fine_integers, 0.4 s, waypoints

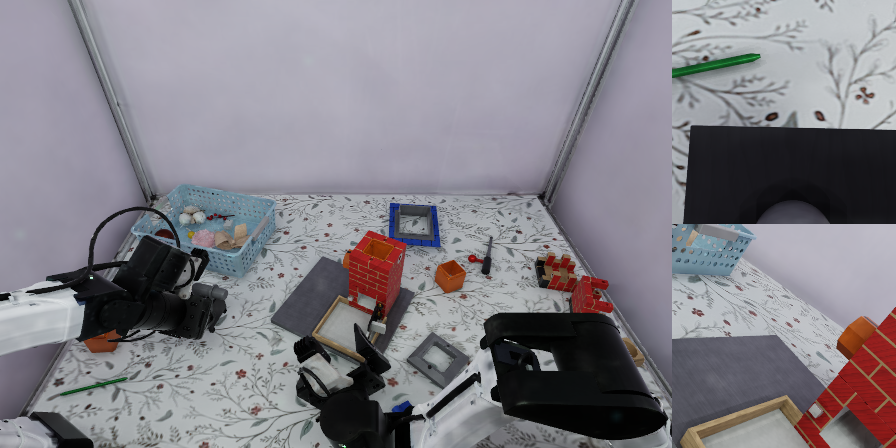R 191 26 98, 97 21 -7, 22 -81 55, 93. L 258 282 93, 55 -14 -82, -25 -97 -1, 54. Camera -184 17 678, 77 1 -64, 1 -100 -1
19148,2637,9830,19637,8287,19554,9269,25808,28171,9293,29080,-3780,9131,5398

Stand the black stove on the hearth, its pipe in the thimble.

19150,2631,9811,19641,8283,19550,9358,36657,15206,10980,28209,-6279,8663,4039
